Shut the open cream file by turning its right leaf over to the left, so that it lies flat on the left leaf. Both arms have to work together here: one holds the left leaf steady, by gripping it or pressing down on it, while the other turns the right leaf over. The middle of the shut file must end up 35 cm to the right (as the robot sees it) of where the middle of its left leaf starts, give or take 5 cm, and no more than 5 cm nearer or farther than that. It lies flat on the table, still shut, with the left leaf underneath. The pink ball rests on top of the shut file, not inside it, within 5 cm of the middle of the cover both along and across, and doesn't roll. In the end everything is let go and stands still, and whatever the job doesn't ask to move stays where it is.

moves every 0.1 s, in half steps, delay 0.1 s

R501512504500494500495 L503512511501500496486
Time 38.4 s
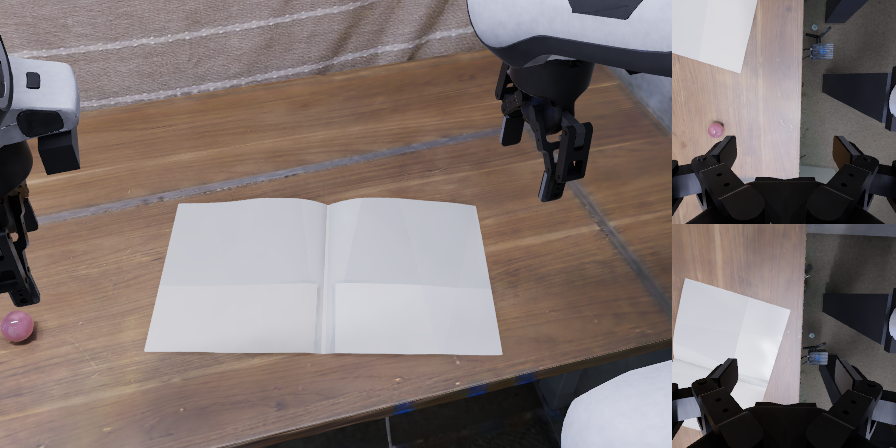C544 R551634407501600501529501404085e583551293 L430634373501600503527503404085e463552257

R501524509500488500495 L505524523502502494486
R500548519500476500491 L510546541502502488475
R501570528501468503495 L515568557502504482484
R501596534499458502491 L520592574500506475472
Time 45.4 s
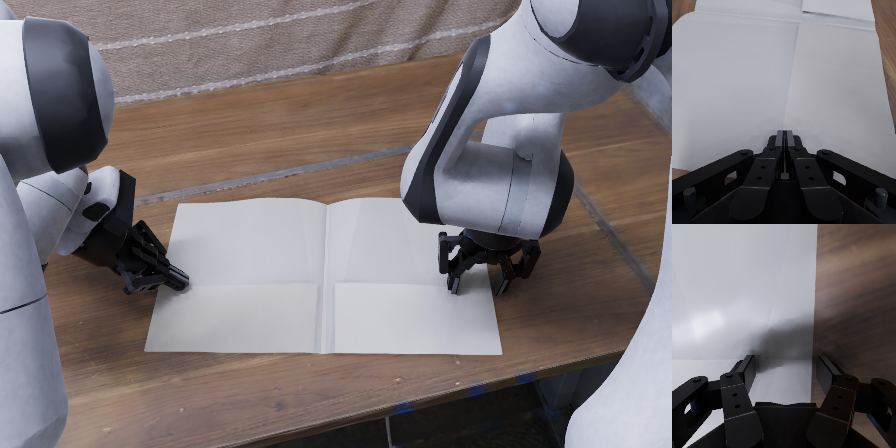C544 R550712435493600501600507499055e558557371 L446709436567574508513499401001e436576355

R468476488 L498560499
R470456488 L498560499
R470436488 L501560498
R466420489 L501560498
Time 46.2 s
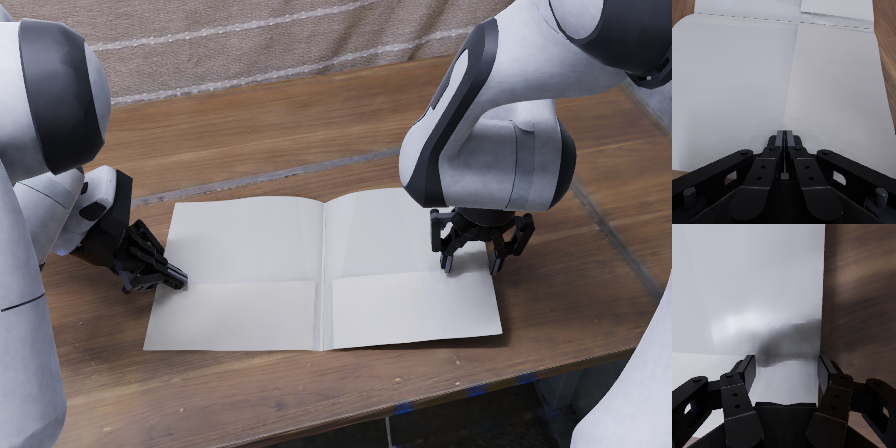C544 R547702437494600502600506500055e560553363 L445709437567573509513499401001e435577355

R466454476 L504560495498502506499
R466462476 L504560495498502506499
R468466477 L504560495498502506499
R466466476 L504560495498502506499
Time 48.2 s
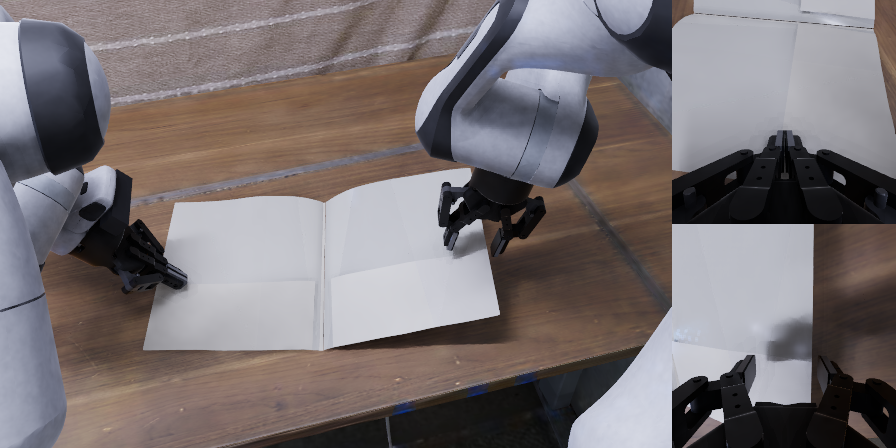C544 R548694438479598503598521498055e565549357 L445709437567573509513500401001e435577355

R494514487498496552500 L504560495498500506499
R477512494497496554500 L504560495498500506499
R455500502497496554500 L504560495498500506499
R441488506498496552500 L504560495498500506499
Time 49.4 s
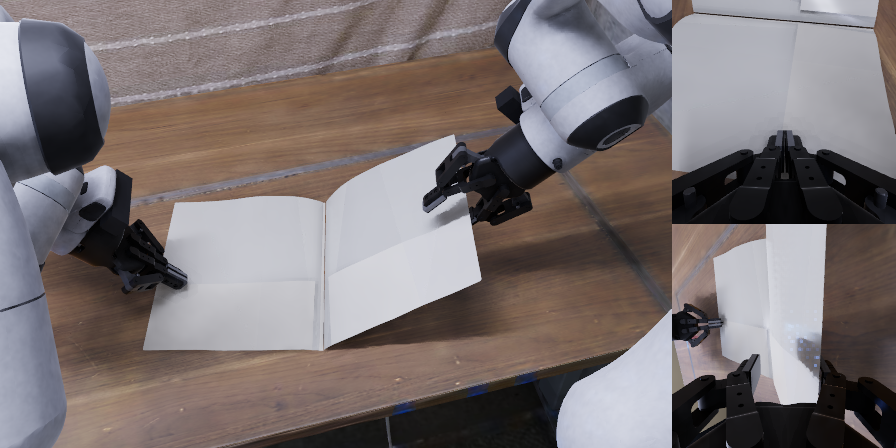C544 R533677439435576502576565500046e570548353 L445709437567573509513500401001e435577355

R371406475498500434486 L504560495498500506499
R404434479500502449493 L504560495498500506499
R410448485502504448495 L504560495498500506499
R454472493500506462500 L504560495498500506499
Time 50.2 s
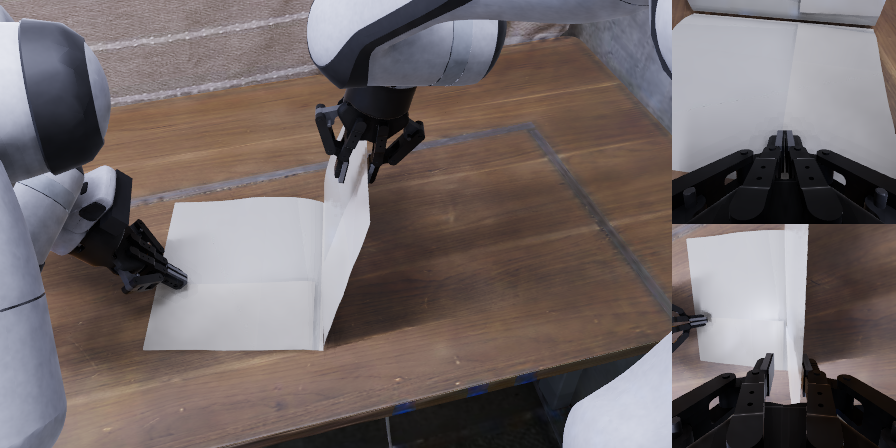C544 R503659435483599502599517502023e563545341 L445709437567573509513500401001e435577355

R370510510498506430491 L504560495498500506499
R384522521499508432495 L504560495498500506499
R404532530499510439490 L504560495498500506499
R418536532500510443493 L504560495498500506499
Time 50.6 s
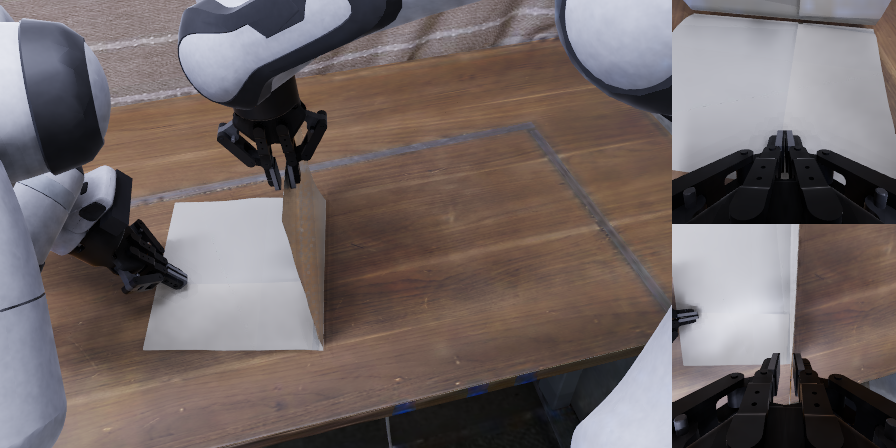C544 R483659432517599502599483503013e552551354 L445709437567573509513500401001e435577355

R438530535501510452488 L502526494500502500499
R453522533502508461493 L500494494500502494499
R485510533503508472495 L484470493
R505508537504506482500 L468446489
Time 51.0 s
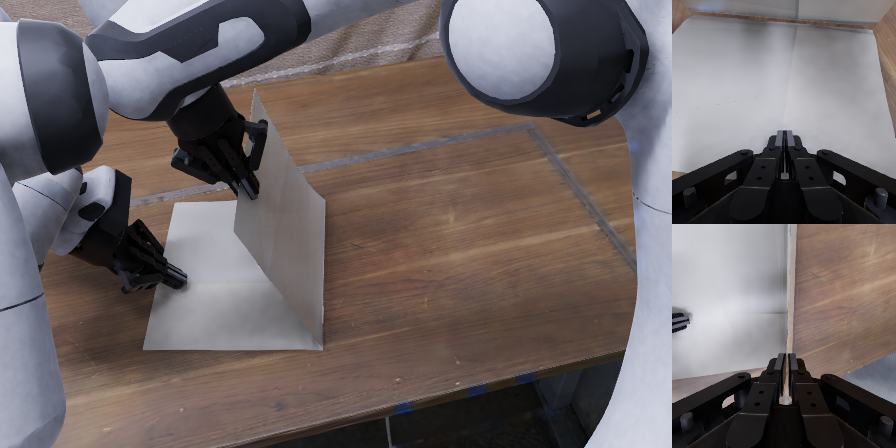C544 R473664433538592500592462502004e539561366 L445709436568573509513499401001e435577355

R541508543504504482500 L452442484497494501514
R569512548504504482500 L444442473496488505505
R598520553503502478497 L436448458493478508510
R625524556503502472497 L432456444490472511500
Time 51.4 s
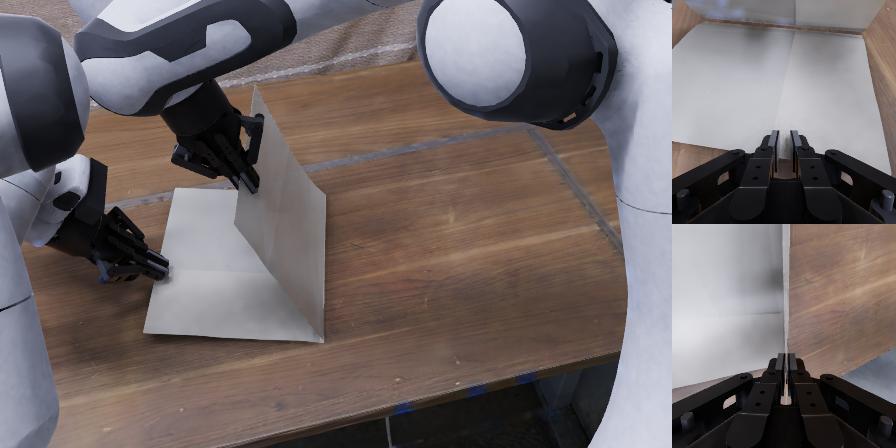C544 R475664437542591500591458500003e537564368 L438703437569572512517501401010e433574352

R648530557502502467497 L423460433487466513515
R662532553500502466497 L415464432489460515510
R500500500500500500497 L500500500500500500507
R500500500500500500497 L500500500500500500500
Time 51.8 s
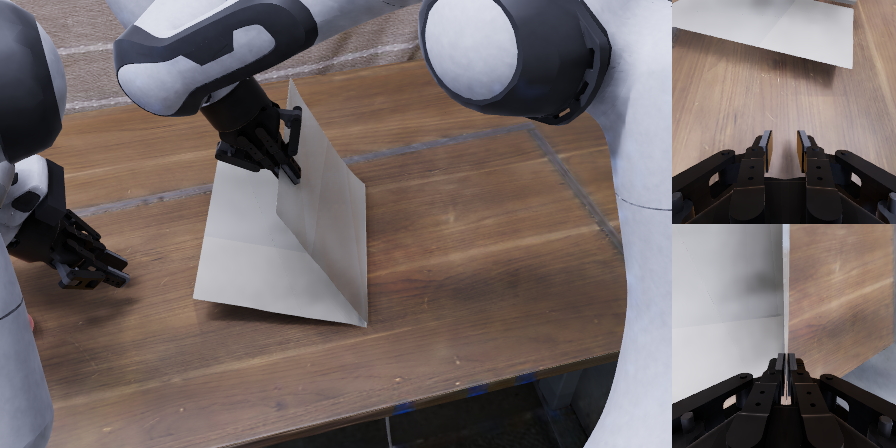C544 R488668444550587499587450500003e538565370 L426699431564575518529498404023e432569347

R475486494 L514508509
R486484498 L506508502
R497486501 L498506499
R503488503 L498504499
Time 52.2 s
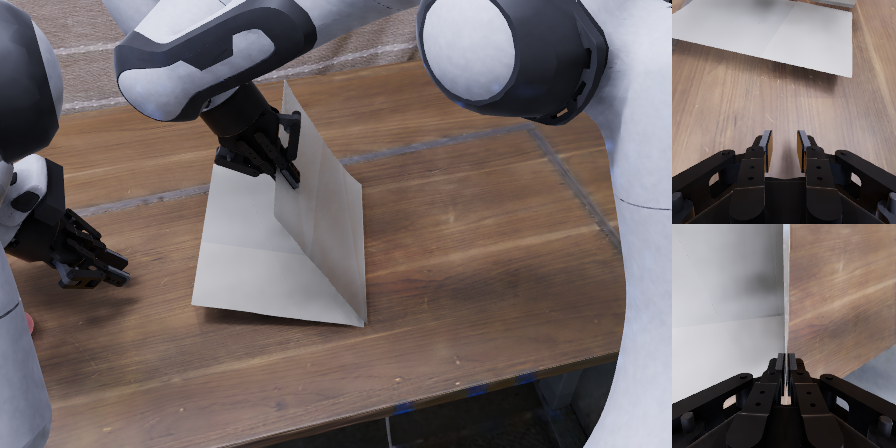C544 R486669443549587499587451501003e538566371 L427699432565574518528498404023e431569347

R503488503 L497504501
R503488503 L497504501
R508480507 L485490493497494503500
R511472510501502496497 L471478486496488507500
R532472517503502490497 L455472477495480509509
R554474522501502485497 L442468466492472512509
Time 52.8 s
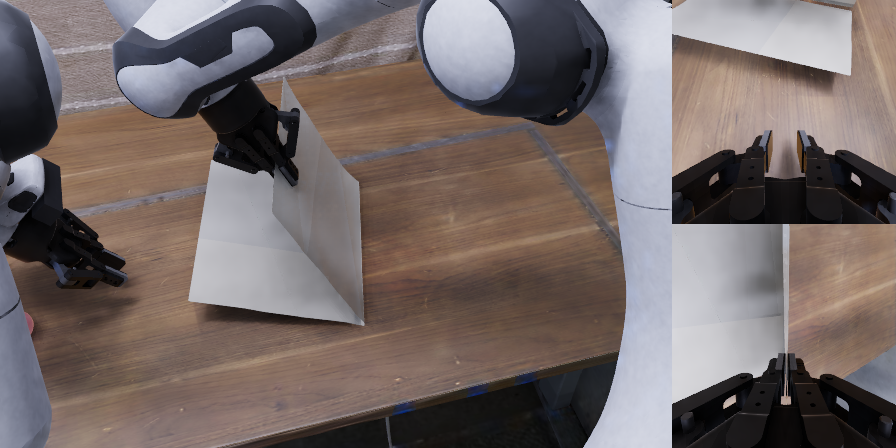C544 R485668444548588500588452501003e538566371 L425698431564575518530498405025e431569346

R585482530501502479497 L435470456491466514512
R608488537502500475497 L433474447491464514506
R629498544503500472497 L433480442491462516511
R642510542502500469497 L433484440491458516507
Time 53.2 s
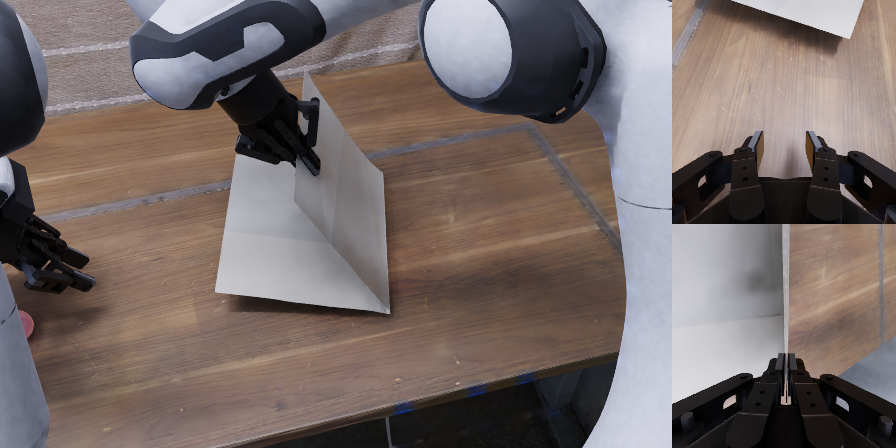C544 R495667449553585499585447500003e539566372 L415696428557579524542497409039e431565343

R649518540502500467497 L431488440491458516512
R650520538502498467497 L433490440491458514507
R644522536502498467497 L433492440491458514511
R637522536502498469497 L434494443491458514506
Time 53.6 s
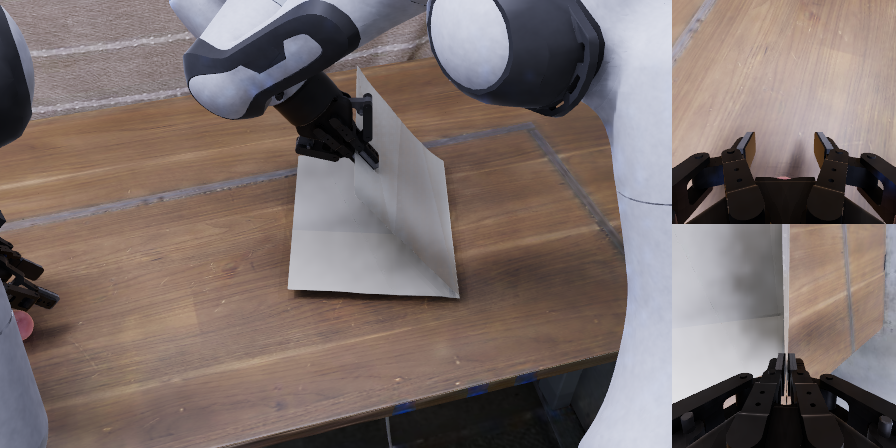C544 R515671455564577498577436499003e541566374 L403696421546583530558497419053e431562338

R624520532502496473497 L440496447492460512510
R612520530504496476497 L443498450492462512505
R589516525504496482497 L452498455492466510507
R570512519502496486497 L457500459492470510500
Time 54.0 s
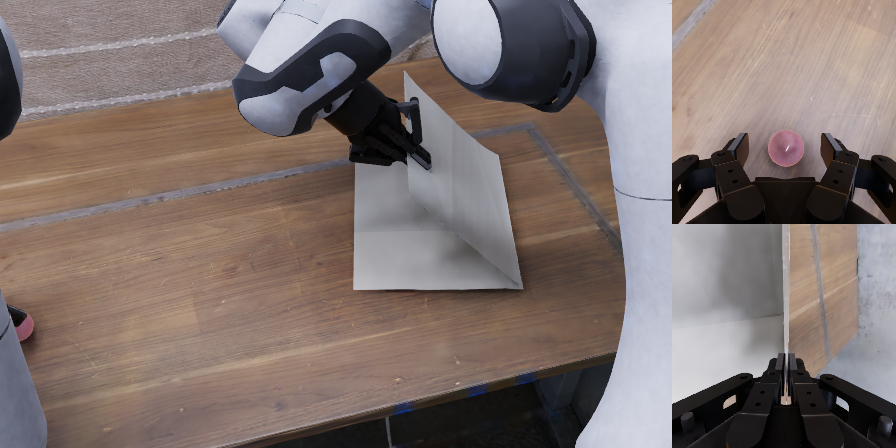C544 R532675460573569497569427498003e543568377 L393697415536587534571498430064e430560336

R544504512503496490497 L475496469496478507500
R527498509502494492497 L488492477496484505500
R516494507504494493497 L499490485499488504500
R513492506504494495497 L500488487499490504500
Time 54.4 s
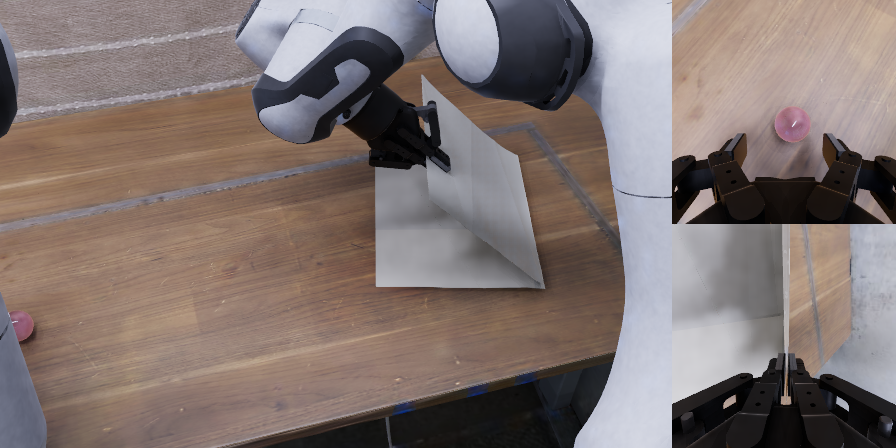C544 R538677461575567497566425498003e543569378 L388699412531588535576499435067e430560336

R513494506504494495497 L502488488499492504500
R513494506504494495497 L502488486499492504500
R513494504504494495497 L504488487499492502500
R513494504504494495497 L504488487499492502500
R513492504504496495497 L504488487499492502500
R513492504504496495497 L504488489499494504500
R513492504504496495497 L504488489499494504500
R513492504504496495497 L504488489499494502500
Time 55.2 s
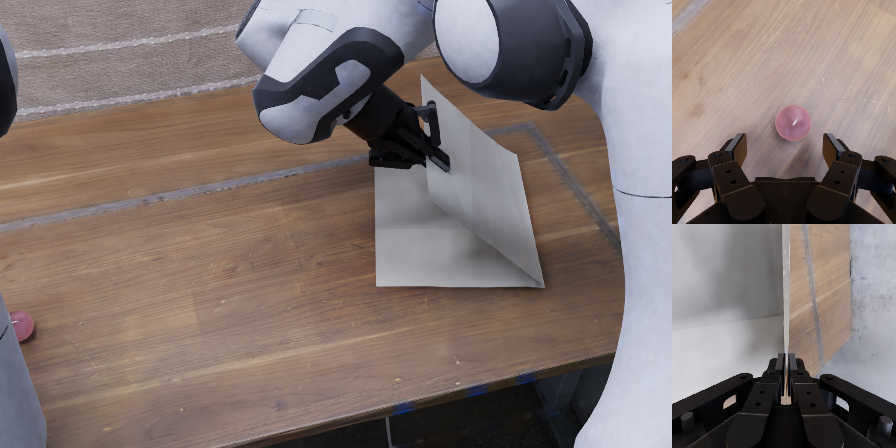C544 R537677462575567497567425498003e543569378 L388698411530588535577499436067e430560335

R513492504504496495497 L503490490499494502500
R512494502504496495497 L503492490
R510494501 L502492492
R507494498 L502494492
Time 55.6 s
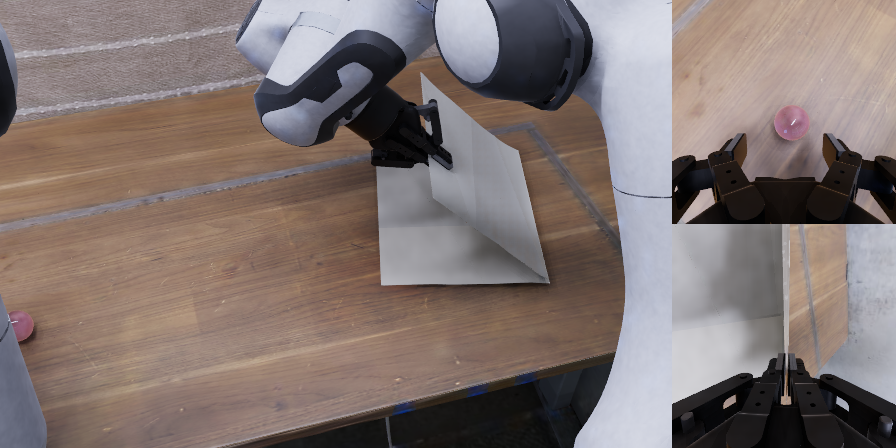C544 R538677462576565499565424499003e543569378 L388698411530588536577499437067e430559335

R504494499 L502492492
R504494499 L502494492
R503494499 L502494492
R503494499 L502494492
R503494499 L502492492
R503494499 L502492494
R503494497 L502492494
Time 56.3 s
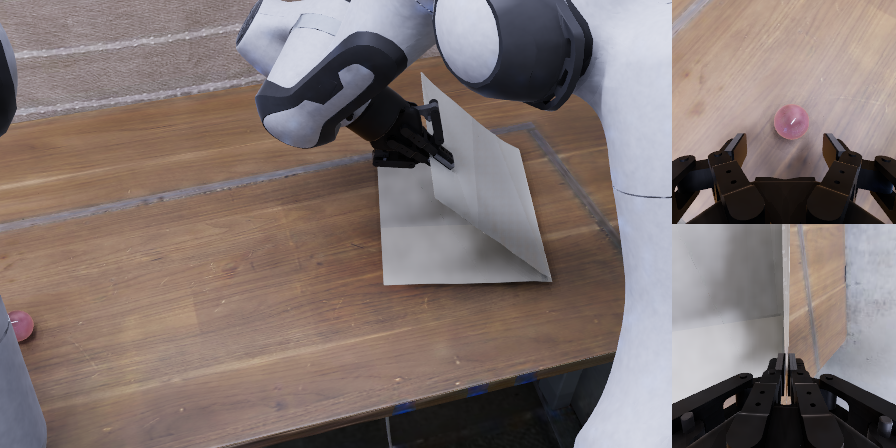C544 R539677462576565500565424499003e543569378 L388698411530588536578499437067e430559335

R501496496 L503494497
R501496498 L503496497
L503496497
L503496497
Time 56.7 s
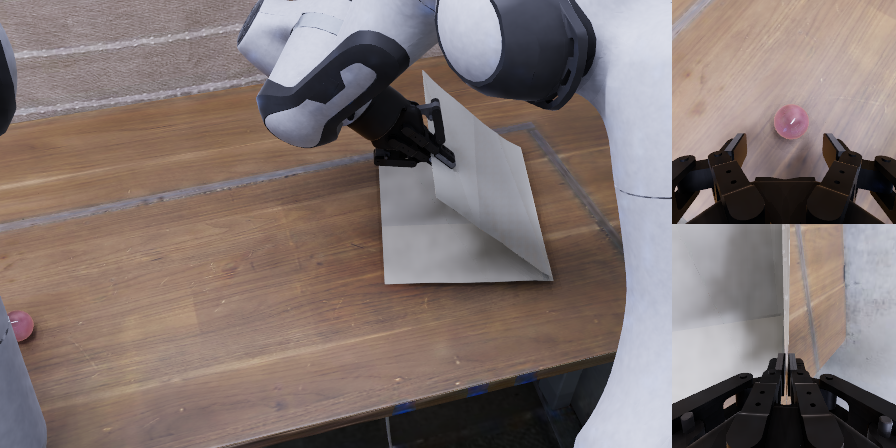C544 R539676462576565500565424499003e544568378 L388697411530588536578499437067e431559334

L503496497
L503496497
R503510490499500496497 L512512502
R506520481500500494497 L523530507
R503528478499500489497 L531548514
R499534479501500485497 L531564521
R489536488497500489523 L524572523
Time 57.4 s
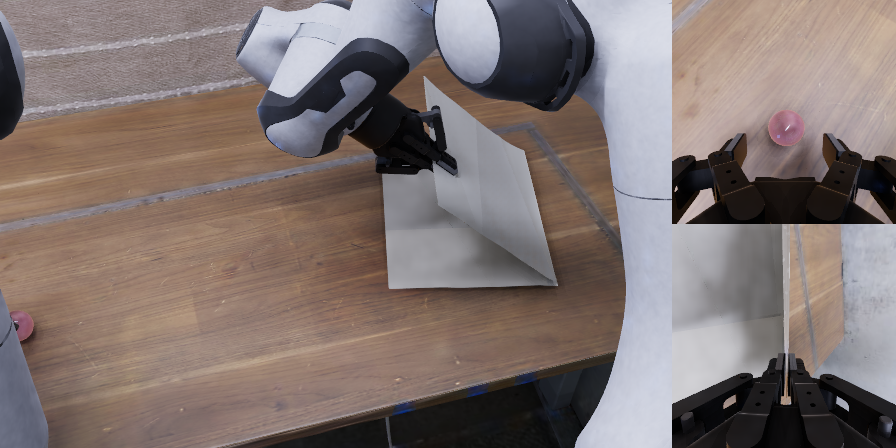C544 R540678460578563500563422499003e543568378 L391700412529588537580499440067e431560335

R485538495497500491523 L517574525499504504500
R468546502496502492538 L506564525501504504500
R449552507497502495529 L500552527501504504500
R442570510497504495521 L494538525503504505500
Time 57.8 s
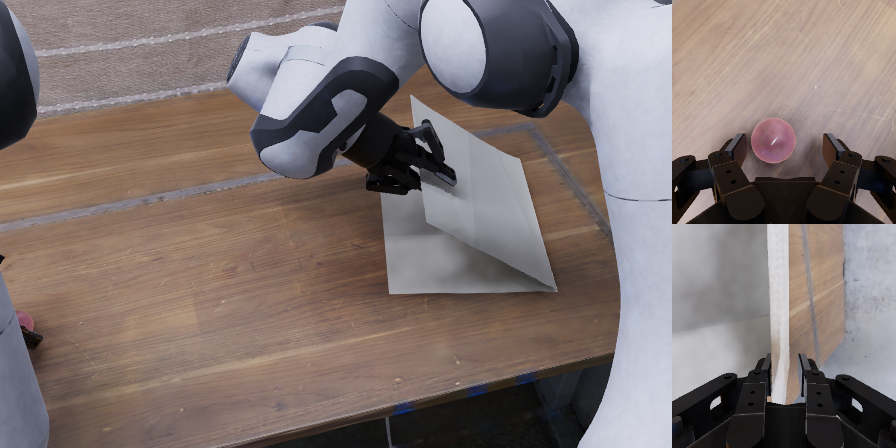C544 R537683458580561502561420500026e540571379 L396707413529589536580498440067e431563340

R442586510497504495512 L491526520503506503500
R444590509495506496500 L490520518503506503500
R447590508495506496500 L489516515501506503500
R445570507496508499500 L491516514501504503460
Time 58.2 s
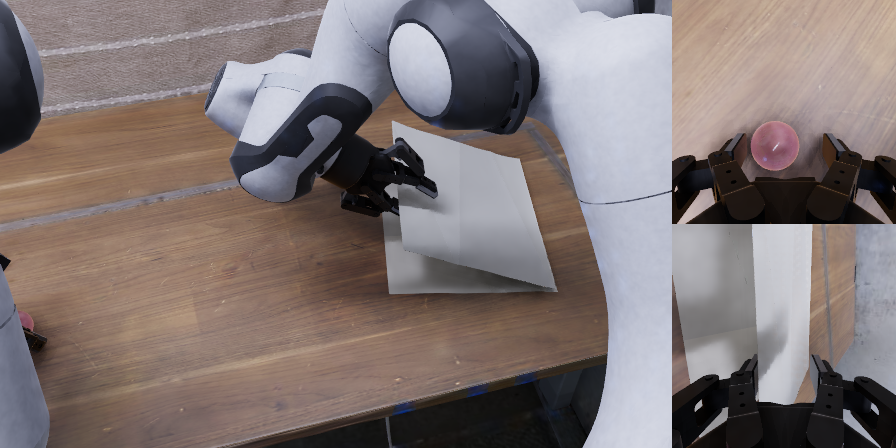C544 R530692458580560503560420500043e535578382 L396709414528589536580499440067e431564342

R441554506496508499500 L492516512501504503460
R431530505496508499500 L492516512501504503460
R424516500494510498500 L492516512501504503460
R425488497494510498500 L492516510501504503460
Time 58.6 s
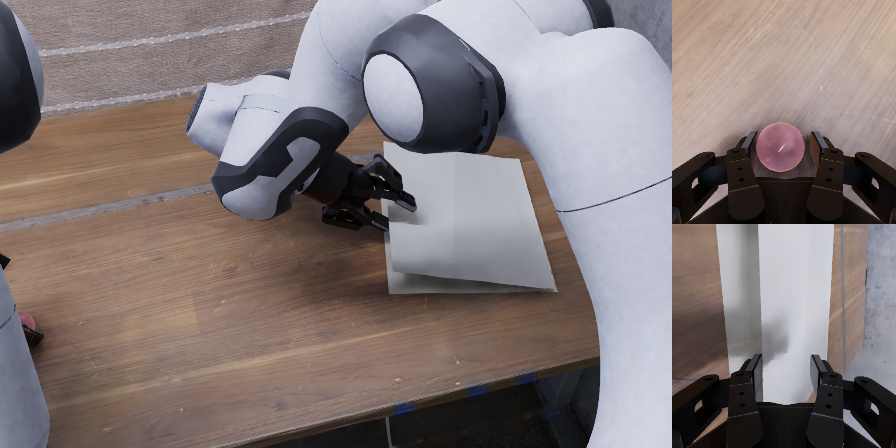C544 R523699459580559505559419500043e530585384 L396709414528589536580499440042e431564342

R432466497494510498500 L492518510501504503462
R473420498492510506500 L492508510501504503462
R515380501490510511500 L492500510501504503462
R557376500489508520500 L507486517
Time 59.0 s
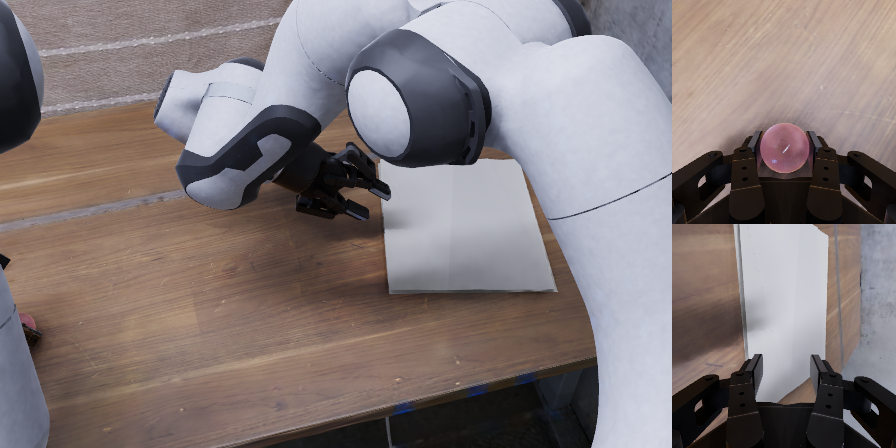C544 R515692460580559505559420498043e529585383 L396709414528589536580499440038e431564342

R587382497489508528500 L520472521
R609410489488506532500 L550462529
R616436485488502536500 L574458532
R619458482489500539500 L606458537
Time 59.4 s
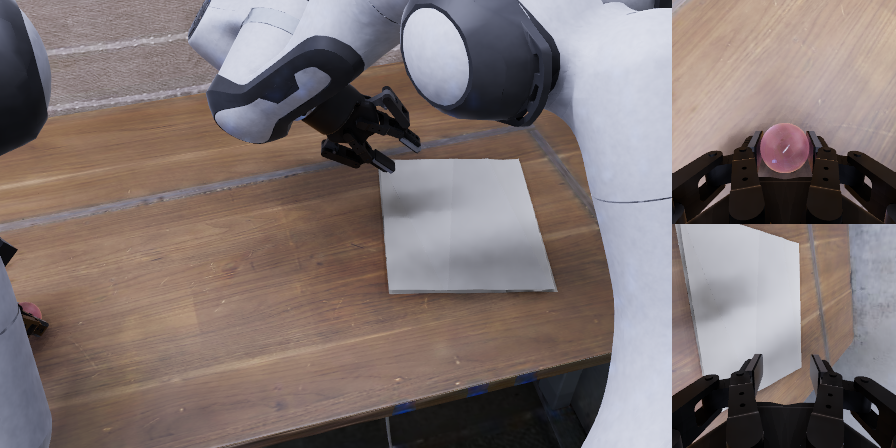C544 R526674465574567503567426497043e539571378 L399706418528589537580500440038e433563341

R620468480491500541500 L627460537
R624476482492500544500 L650464543
R627478485493500546500 L663466547
R628480489493498546500 L670470551
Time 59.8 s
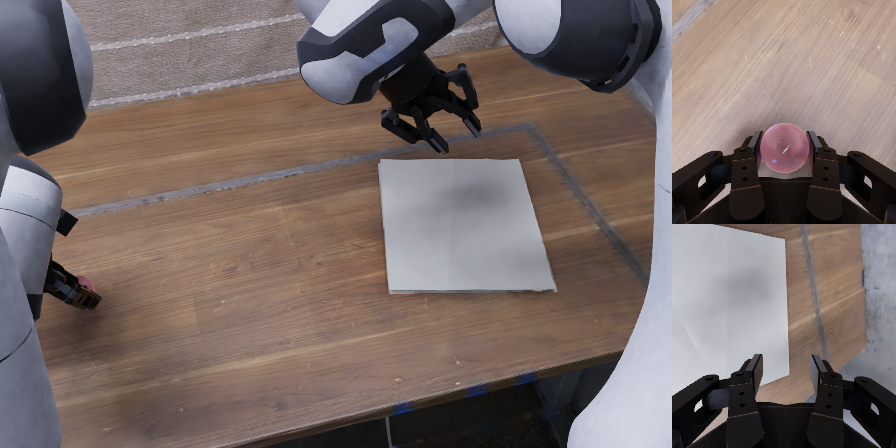C544 R546668466560580501580440498043e554559371 L418701425528589536579500439038e441560339

R629484492495498547500 L672472554
R626488495496498545500 L669476555
R621492497498498546500 L666480558
R615496502498496544500 L663484562
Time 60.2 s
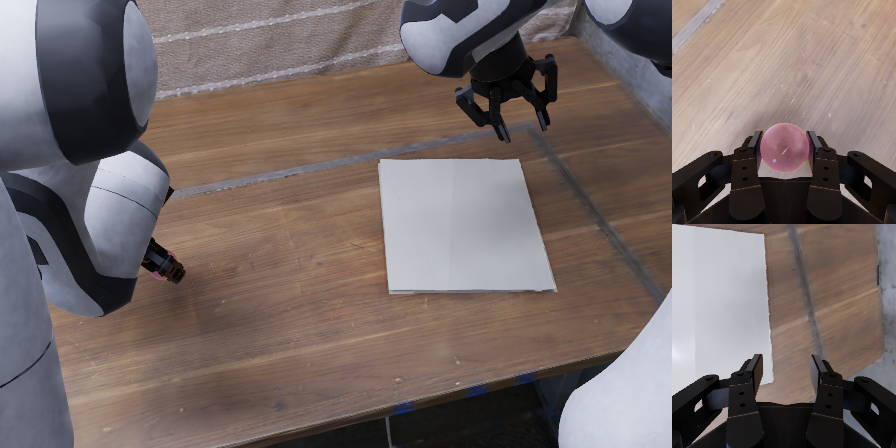C544 R568665467541591500591459498043e565552363 L446697433528589535579500438038e450558339

R610500504498496544500 L663488568
R604504509497496541500 L661494574
R599506511498496539500 L662504578
R590510515498496537500 L663514581
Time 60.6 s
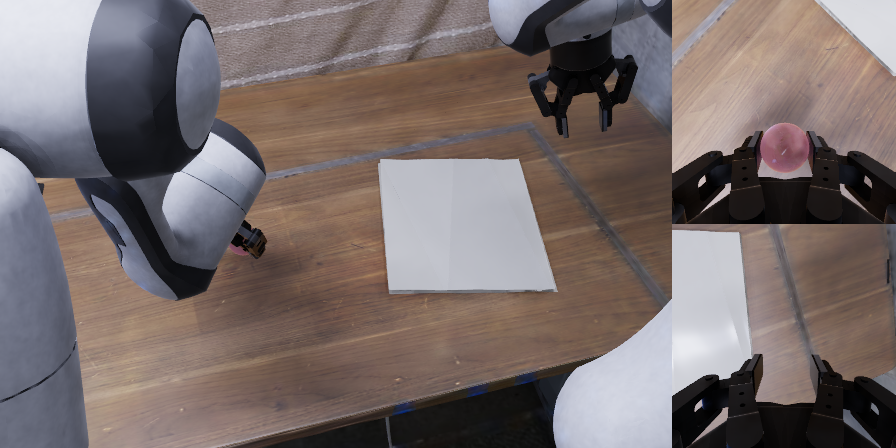C544 R587664467522597500597478498043e573550360 L473692440528589536579500439038e459559339

R582514518501496534500 L664520583
R570518523500496532500 L666526586
R562522529501496528500 L663528587
R538522531499496521500 L664532591
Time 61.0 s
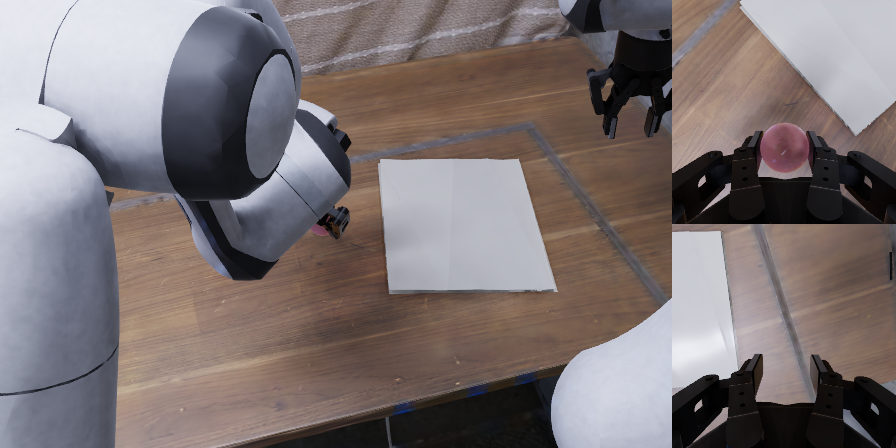C544 R602665466507600500600493497043e577550360 L500691448529589535579499438038e470564343

R515520532500496513500 L664534591
R498516533499494508500 L662538591
R488512530499494508500 L659542588
R486510529499496508500 L642546582
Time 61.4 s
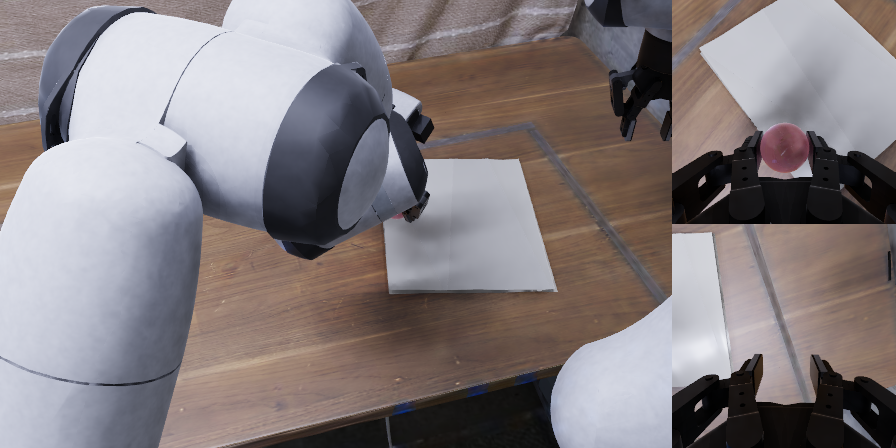C544 R607666466503600500600497498043e579551362 L526692457529588537579500439038e484573346

R489508528499496508500 L626548577
R489508526500496506500 L602552569
R490510524500496506500 L583554563
R490510524500496506500 L557560550
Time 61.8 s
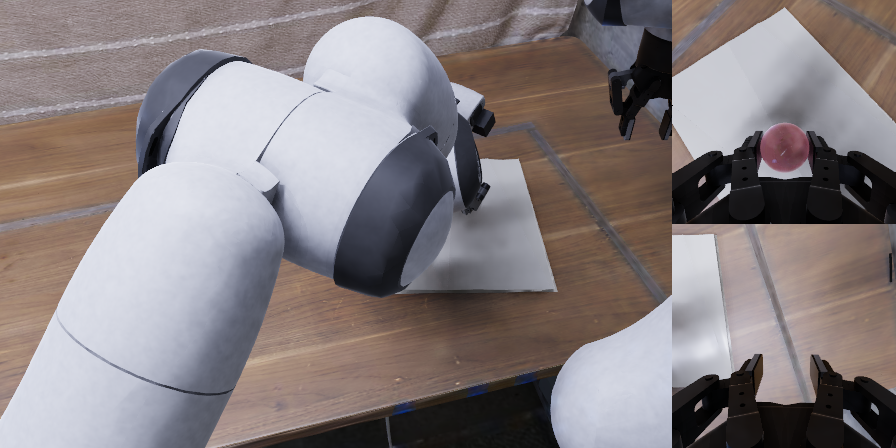C544 R606666467503600500600497498043e579551362 L545696464529588537580499439038e494585349

R490510524500496506500 L537564542
R490510524500496506500 L519552532
R490510524500496506500 L509540524
R493510523498498506500 L504526520
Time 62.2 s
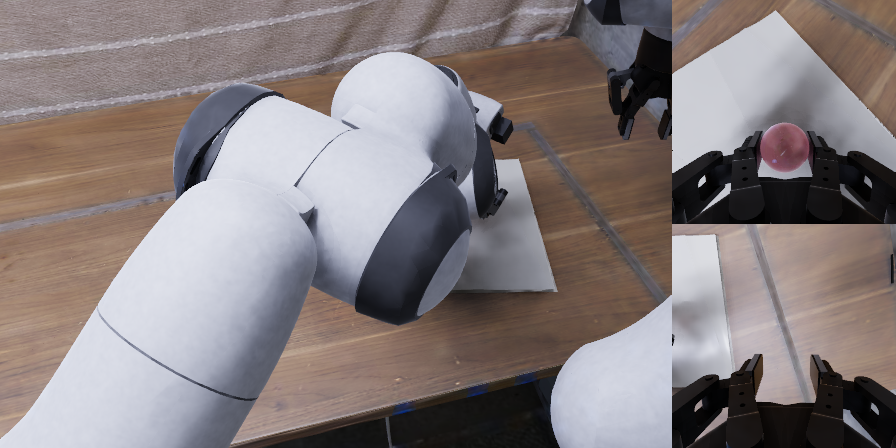C544 R606666467502600500600498498043e579552363 L551702468529588537580499440038e498593352

R497508516 L503516516
R499504508 L502514513
L501514511497504503490
L499516510496504505490
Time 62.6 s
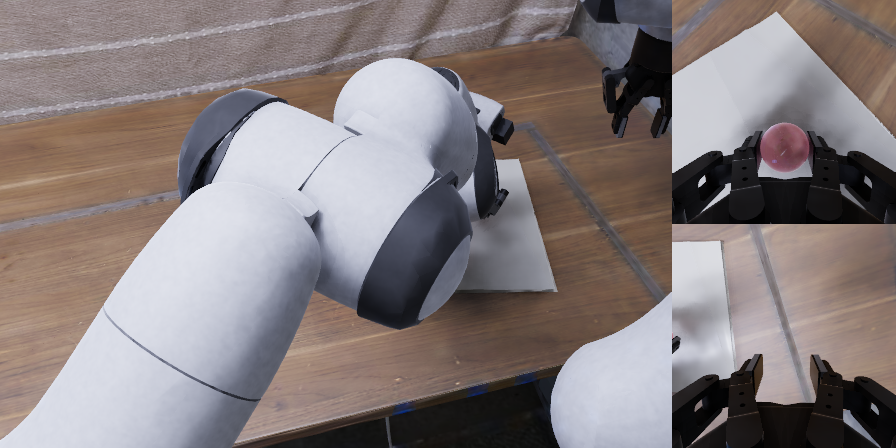C544 R605668470501600501600499499043e580553365 L552702469529588538580500440038e499595352

R501496498 L499518510496504505490
R501496496 L499518510496504505490
R501496496 L499518510496504505490
R500498494 L497518510496504505490
R500498494 L497518510496502505490
R500498494 L497518510
R500498494 L497518510
R500498494 L499518508497504503490
R500498494 L499518508497504503490
R501498496 L499516508
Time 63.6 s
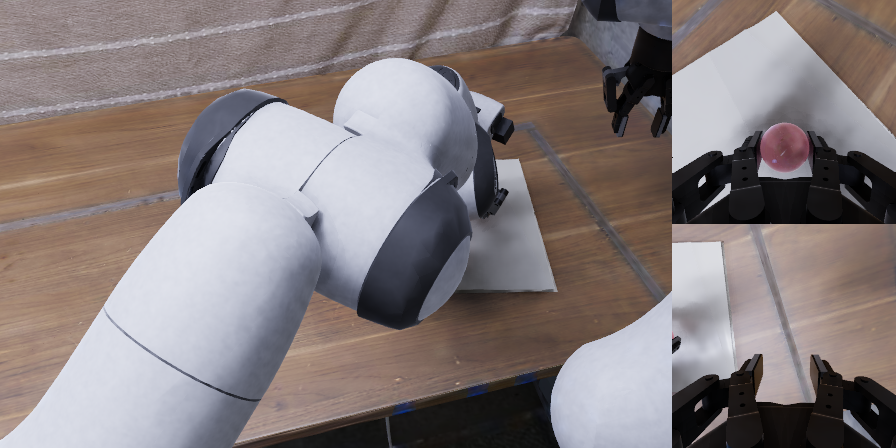C544 R605668470500600500600500499043e580553365 L551703469529588537580500439038e499595352

L499514508
L499512508
L499512508
L499512508
L498512508
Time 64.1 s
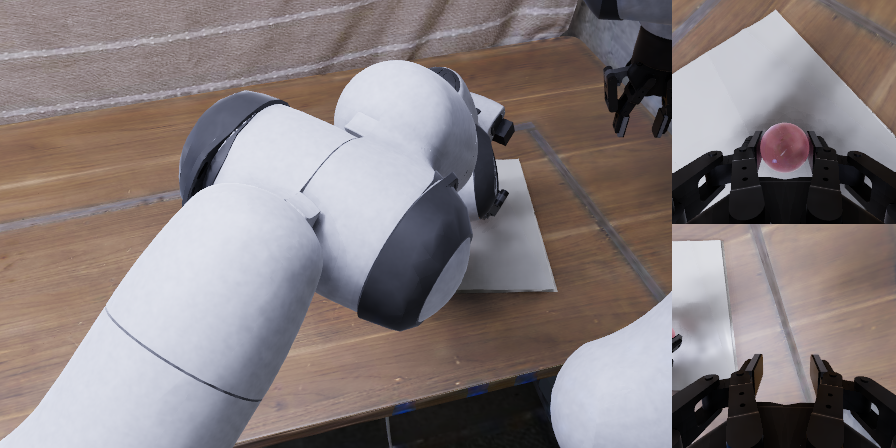C544 R605668470500600500600500499043e580553365 L552703469529588537579500439038e499596352

L497510510
L498508508
L498504506
L499502504
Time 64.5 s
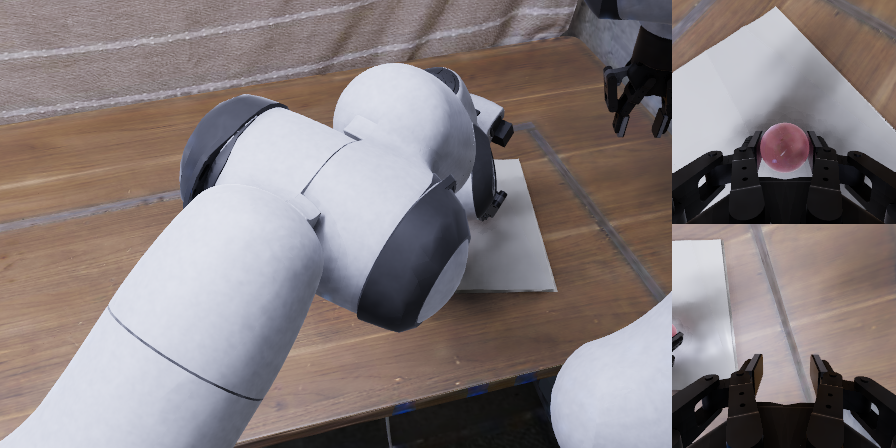C544 R605668470500600499600500499043e580553365 L551704470528589536579500438038e499597353

hold
hold
L496506505
L491510508
L491512508
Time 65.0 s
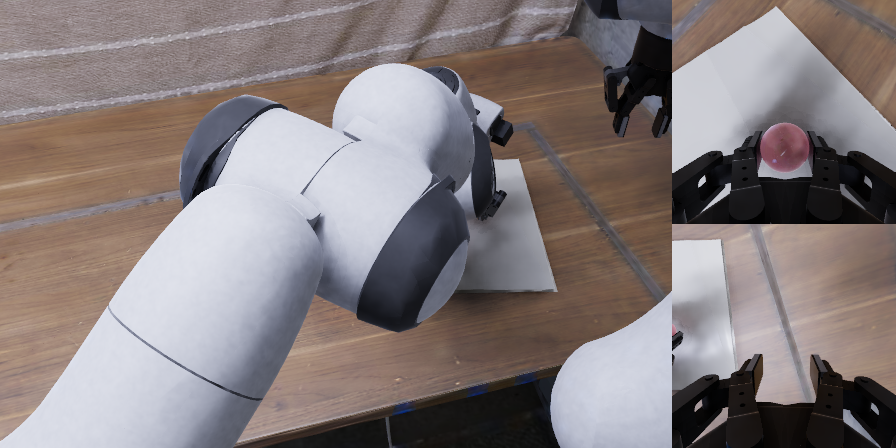C544 R605668470500600499600500499043e580553365 L551704470528589536579500438038e498597353

L489514507
L491514508
L494512506
L498514506
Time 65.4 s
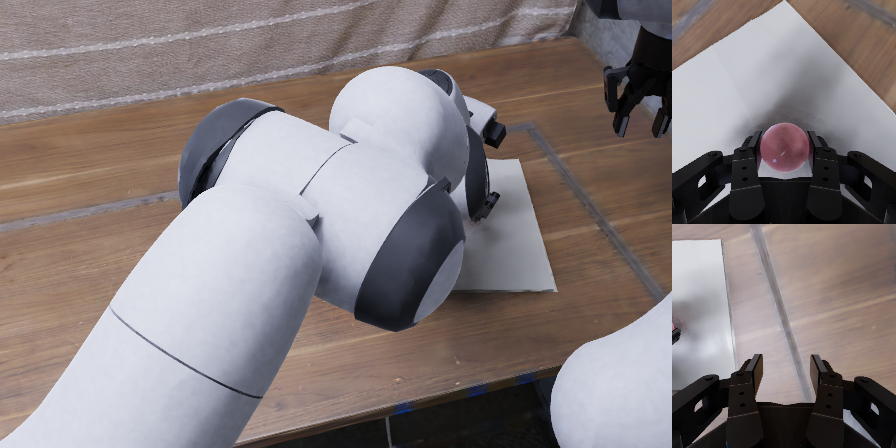C544 R605668470500600499600500499043e580553365 L549706471527589536579500439038e498598354

L501516503
L504518501
L506520500
L506520500
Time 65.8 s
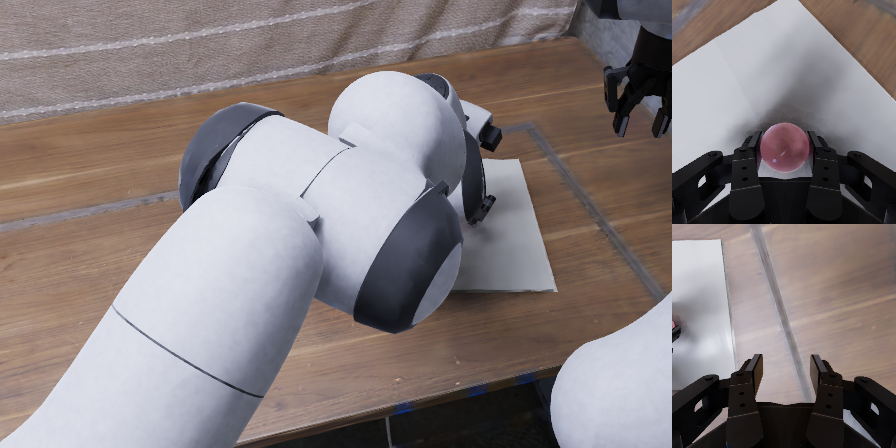C544 R605668470500600499600500499043e580553365 L548708472527589536580500439038e498600355

L500500500500500500490
hold
hold
hold
L500500500500500500523
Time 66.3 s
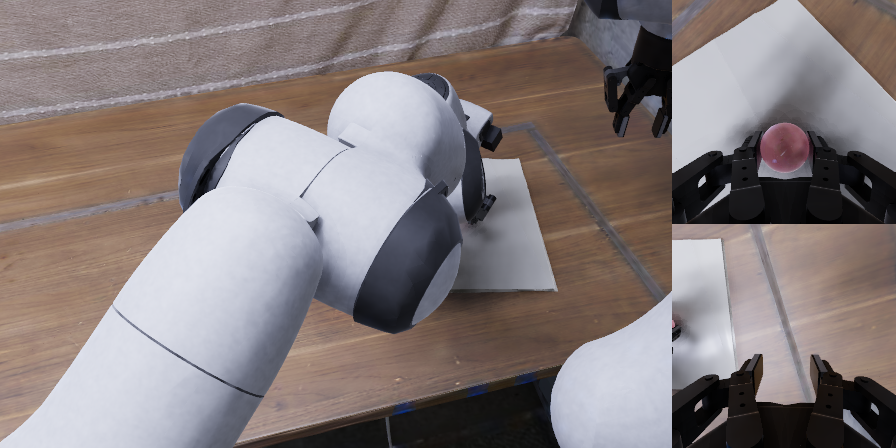C544 R605668470500600499600500499043e580553365 L548708472527589536580500439038e498600355

L500500500500500500523
L500500500500500500523
L500500500500500500517
L500500500500500500508
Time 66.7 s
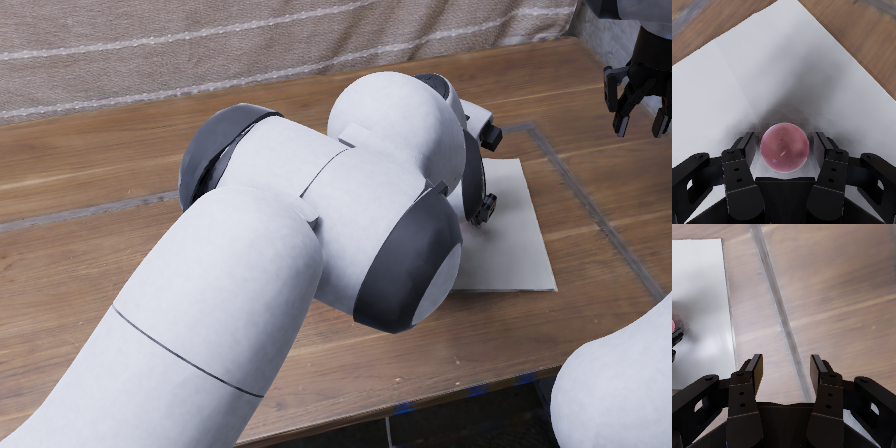C544 R605668470500600499600500499043e580553365 L548708472527589536579500439057e498600355

hold
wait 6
L497494497500500500507
L496486492500500500507
L490468486500500500505
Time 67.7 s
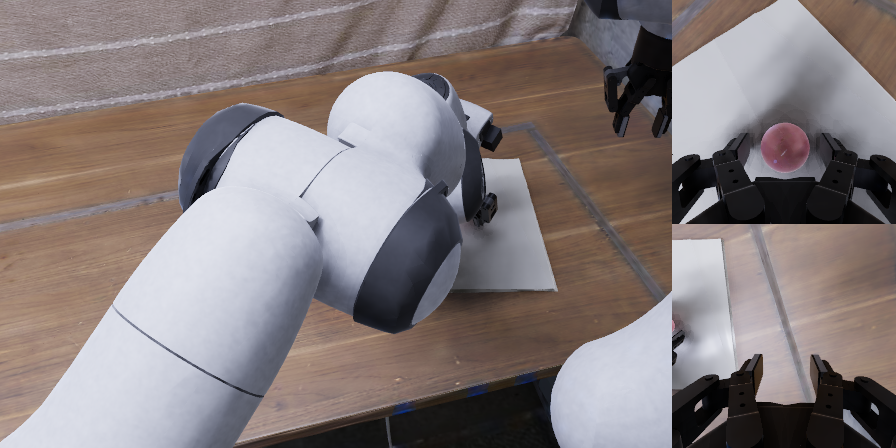C544 R605668470500600499600500499043e580553365 L548708472527589536579500439065e498600355

L484452478
L475428467
L467410453
L462396443
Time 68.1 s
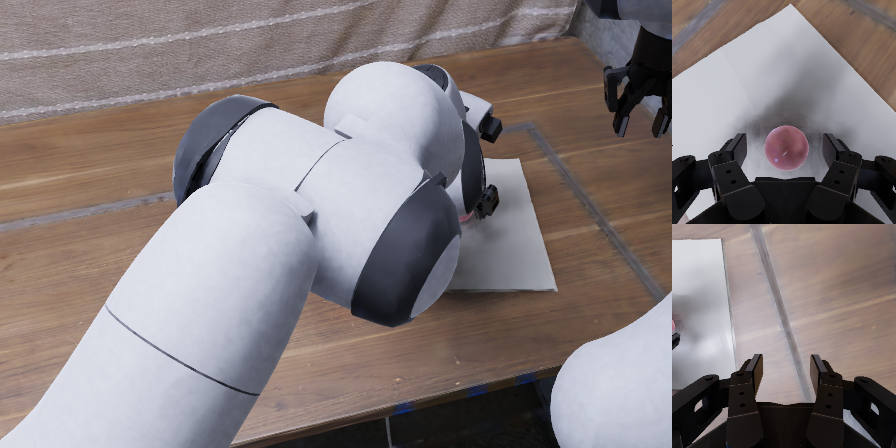C544 R605668470500600499600500499043e580553365 L547703472528589537580500440067e497596354

L458386436
L461398433
L465412434
L473446441
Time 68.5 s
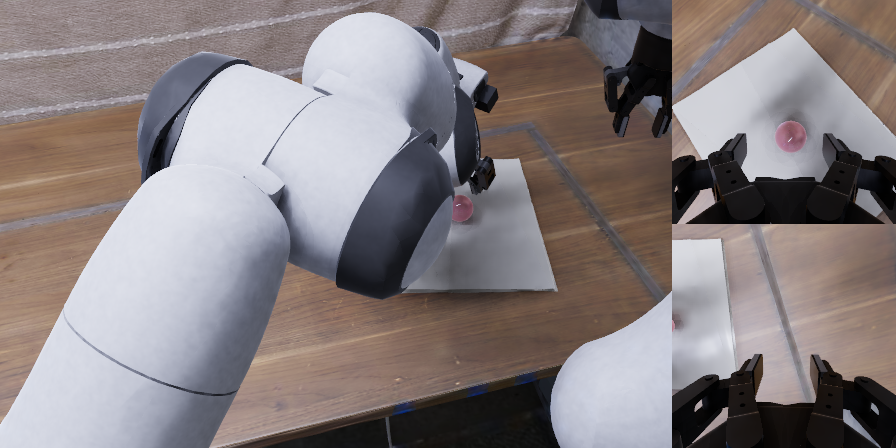C544 R605668470500600499600500499043e580553365 L544688469528588538580500440067e494584349

L481472450
L484492459
L488500465
L490500472
